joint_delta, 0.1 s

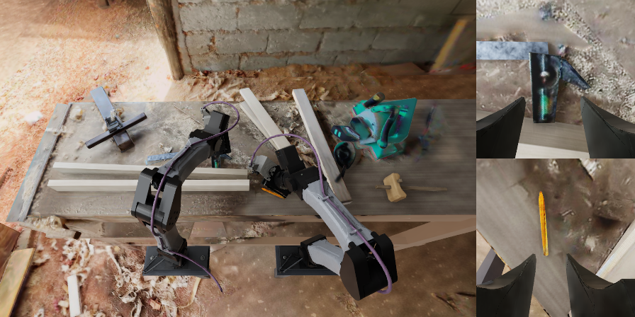R joints 22 68 47 -43 -11 -39, 232 -125 94, 33 33 -89, 87 -47 15, 31. L joints -22 101 72 -32 -14 -27, 388 102 84, 54 5 -84, 15 -99 4, 57. Camera -98 6 953, 46 1 -89, 0 -100 -1

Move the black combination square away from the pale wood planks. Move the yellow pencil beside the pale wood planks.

R508519501521507501499 L508497470523518517499
